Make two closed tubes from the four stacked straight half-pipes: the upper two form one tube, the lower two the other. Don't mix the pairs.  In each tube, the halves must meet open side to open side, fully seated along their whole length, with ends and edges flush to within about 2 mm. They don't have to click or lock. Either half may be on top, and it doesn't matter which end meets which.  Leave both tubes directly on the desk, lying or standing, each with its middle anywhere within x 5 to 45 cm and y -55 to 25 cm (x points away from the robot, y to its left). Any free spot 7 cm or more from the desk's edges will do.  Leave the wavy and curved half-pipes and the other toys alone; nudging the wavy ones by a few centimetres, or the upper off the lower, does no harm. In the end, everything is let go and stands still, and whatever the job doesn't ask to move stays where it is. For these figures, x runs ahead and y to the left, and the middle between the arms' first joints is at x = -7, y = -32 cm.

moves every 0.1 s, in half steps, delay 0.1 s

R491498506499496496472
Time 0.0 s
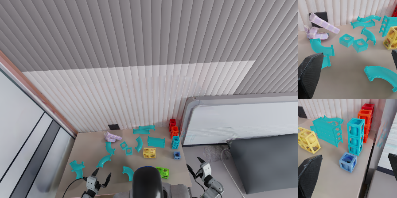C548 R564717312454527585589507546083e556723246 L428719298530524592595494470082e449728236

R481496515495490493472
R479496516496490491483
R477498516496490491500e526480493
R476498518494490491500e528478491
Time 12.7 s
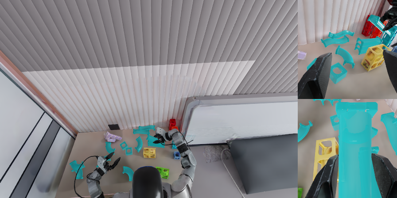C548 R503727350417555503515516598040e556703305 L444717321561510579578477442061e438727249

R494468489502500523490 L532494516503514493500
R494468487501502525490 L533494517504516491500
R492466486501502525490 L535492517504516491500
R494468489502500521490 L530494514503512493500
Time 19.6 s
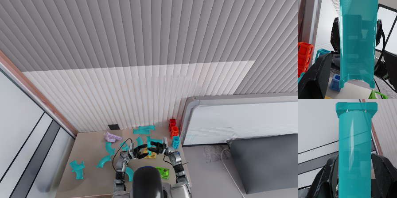C548 R493703331413452509492532594040e548727283 L497712329592465519507467406061e451732273

hold
L500502500500500500460
L500502500500500500460
L500502500500500500460
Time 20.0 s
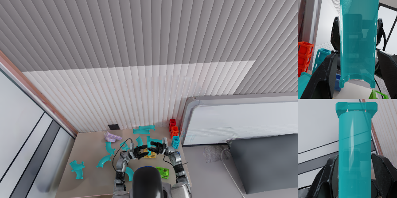C548 R493703331413452509492532594040e548727283 L497712329592465519508468406043e451732273

L500502500500500500462
L500502500500502500462
L500502500500500500462
R500500500500500500516
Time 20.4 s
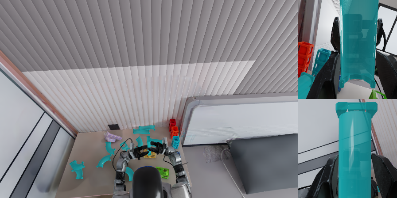C548 R493703331413452509492532594040e548727283 L497712329592465519508468406040e451732273

R500498500500500500516
R500498500500500500514
hold
hold
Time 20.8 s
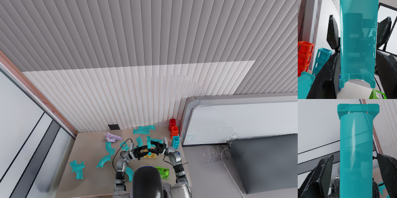C548 R493703331413452509492532594054e548727283 L497713329592465520508468406040e451732273

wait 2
R512500502 L490498500
R524500503 L480498498
R522502502 L480498498
R526506505501500494500 L485498495501502504490
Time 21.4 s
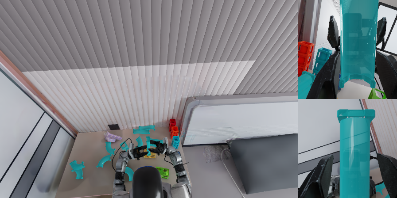C548 R495702331413452509492532594054e549727283 L496713328592466519508468405039e450731273

R528512505500500488500 L492498490502504509490
R533514506501500484500 L495496485504506513490
R533510508501500486500 L495494483504506513490e472488497
R525508507500500490500 L498496487502504509490e476490497
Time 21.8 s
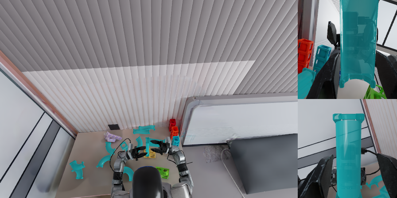C548 R499704332409458508494531595054e553725283 L494712327594471516508470405039e447730273

R525508509500500488500 L505496487502504511490
R528512512501500482500 L511494484505506515490
R532516514503500476500 L512496480506508522490
R530516514503500476500 L512498482504508521490
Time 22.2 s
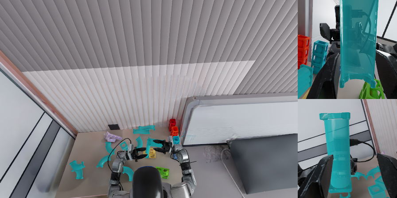C548 R504705333406466507496531595054e557722285 L495712324597479512506473404039e443729273

R528518515503500474500 L513500484506506523490
R529518518503502472500 L517502485507506526490
R531522520502502468500 L519502485509508528490
R522516514502502478500 L512504492504506519490
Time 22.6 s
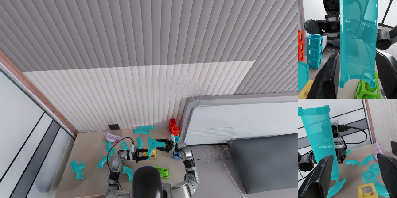C548 R508708335402481505499530595054e561718287 L498712320599492506504478403039e440726274

R519518518501500476500 L513506494506506523490
R519522520501500472500 L520508494507506528490
R522522523502500468500 L520508494508506530490
R518526522502502468500 L522512494507506530490
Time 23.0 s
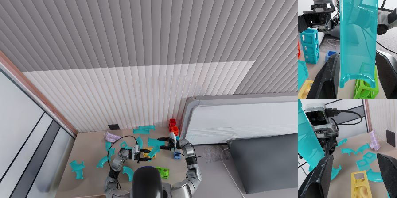C548 R510711337400496504503528596054e563714290 L502712318600506500501483401039e439723278

R518526524504502466500 L523516498506506532490
R516522523504502468500 L520516500507506530490
R516522523502502468500 L520520502507506530490
R514522525502502468500 L521520506507506530490
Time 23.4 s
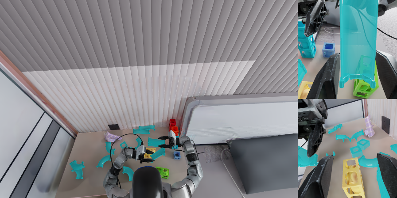C548 R512714340401514503506525597054e565709294 L506714316597523494497488401039e439719284

R514522525502502468500 L523520508508506530490
R512524525502502468500e504464521 L523522508507504528490
R510524524502502468500e502464521 L520524510507504528490
R508524524504502468500 L522524512507504528490
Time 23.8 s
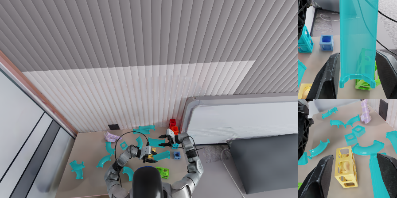C548 R513718344405532502509522597054e564705297 L511717315591540489492492401039e441715291

R504514519502502480500 L513518515504500519490
R510516520504504478500 L511520516504500519490
R510514522505504476500 L513520519506500522490
R507516526506504471500 L519522520509502526490
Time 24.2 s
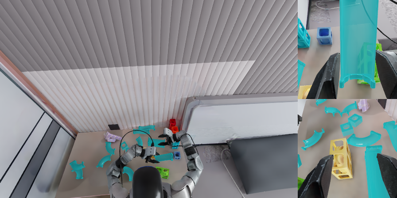C548 R512721346410544501510519598054e564701300 L514721315584552487488494401039e443711295

R508514524503504476500 L513520517506500520490
R508516522503504476500 L513522519506500520490
R506516522505504476500 L512522521508500520490
R506516522505504474500 L516524521510502522490
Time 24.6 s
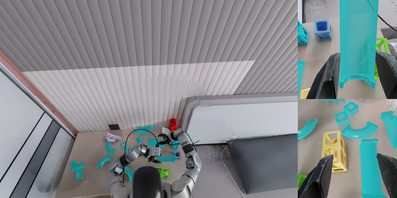C548 R511724348417556501512516598054e561699303 L517725316576563485484496401039e448708300

R506512522505504476500 L514522521508502520490
R506514522505504476500 L512524523508500522490
R506514522505504476500 L512524523508500520490
R506514522505504474500 L512524523508502520490
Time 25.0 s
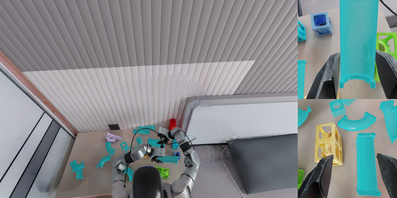C548 R511726350426567501513512598054e559697306 L520730317566573485480498402039e453704303

R506512523505504474500 L512524523508502520490
R507508518503504482500 L508514520508500514490
R509508518505504485500 L506514520508500512490
R509508518505504483500 L508516520508500514490
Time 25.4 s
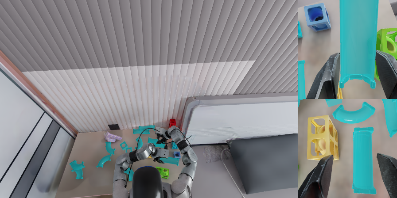C548 R510729351435576501513510599054e556695308 L522735317557581485477498403039e458702305

R506508522506504479500e485478513 L512520521509502516490
R506510522506504479500e483478513 L512524521509502518490
R509510516503504482500 L508520522510500514490
R508510514503504486500 L506520522508500512490
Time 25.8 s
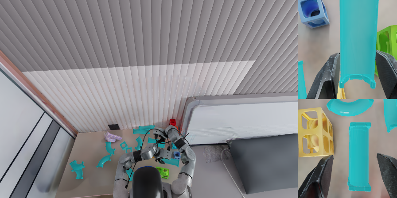C548 R510732353444583503513506599054e553693310 L524740318548587485473498404039e463701306

R505508515505504487500 L506520522506500509490
R505508517505504487500 L508522522508500510490
R508506520505504487500 L508522520509500508490
R509506518506504489500 L508522520509498508490
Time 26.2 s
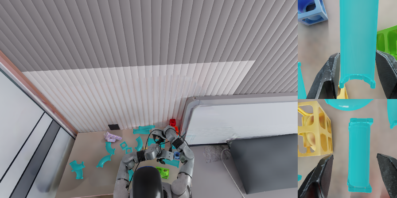C548 R509735353450586502513505599054e551692311 L525745319541590485471498404039e467701306

R509504518506504489500 L508520522507498507490
R507500516506504491500 L504514521507498505490
R507500516505504495500 L502512521506498501490
R509500516505506497500 L505510517506498499490
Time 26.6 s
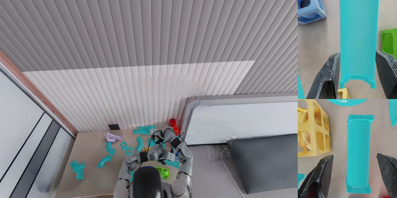C548 R509737353454589502513504599054e549692312 L526750319536592486469498405039e470701306

R507500516505504497500 L505514517504496501490
R508502514505504497500 L505512515
R510500514505504497500 L503510517504496499490
R510500514505504497500 L503510515504496499490
